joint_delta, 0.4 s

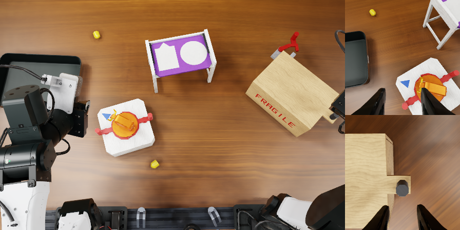R joints -34 86 73 -62 3 11, 261 -430 176, 20 -19 -96, -71 -70 -1, 29. L joints 8 54 56 -49 14 15, 268 240 250, 69 -18 -71, -25 -97 0, 36. Camera 29 22 903, 30 0 -95, -1 -100 0

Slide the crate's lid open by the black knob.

R503527438575504501501 L500500500500500500501
